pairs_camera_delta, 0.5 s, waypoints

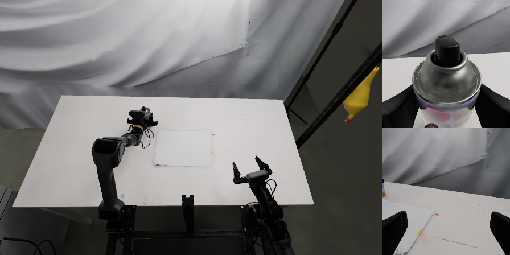R 238 151 902, -25 -74 63, 97 -23 12, 100. L -256 -73 1170, 10 -61 79, 99 9 -6, 60. Camera 1039, -1 -54 -84

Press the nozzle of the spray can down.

R: position x=-38 y=-31 z=+3 rotation rx=-1.7 ry=-3.0 rz=-7.2 grip=-56 | L: position x=+4 y=-18 z=-41 rotation rx=-1.9 ry=+0.4 rz=+0.8 grip=-15
